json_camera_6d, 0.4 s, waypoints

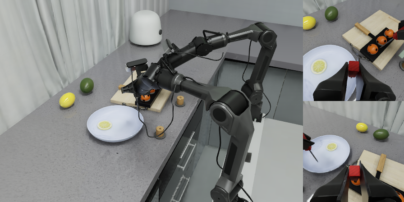R 10 -117 1201, -86 47 20, -13 -59 80, 13. L -54 -38 1100, -30 18 94, 92 -21 34, 13. Camera 747, 0 -83 -56
{"right": {"position": [0.010, -0.117, 1.201], "rotation": [-0.493, -0.662, -0.565, -0.131, -0.586, 0.800], "gripper": 0.013}, "left": {"position": [-0.054, -0.038, 1.100], "rotation": [-0.261, -0.960, 0.102, 0.917, -0.214, 0.337], "gripper": 0.013}}

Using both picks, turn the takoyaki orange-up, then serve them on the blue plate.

{"right": {"position": [0.007, -0.137, 1.220], "rotation": [-0.503, -0.771, -0.390, 0.011, -0.457, 0.889], "gripper": 0.000}, "left": {"position": [-0.057, -0.058, 1.104], "rotation": [-0.439, -0.898, -0.016, 0.830, -0.413, 0.376], "gripper": 0.000}}
